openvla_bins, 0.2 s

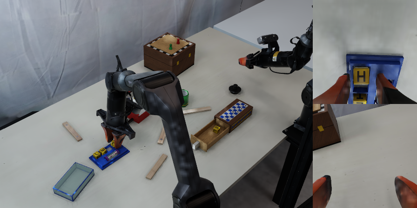R 361 -174 1425, -56 -9 82, 82 -19 54, 71. L -136 120 1184, -11 85 52, 72 43 -54, 29. Camera 870, 0 -78 -63

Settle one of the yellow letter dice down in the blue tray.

128 128 128 128 128 128 182 128 128 128 127 129 128 71
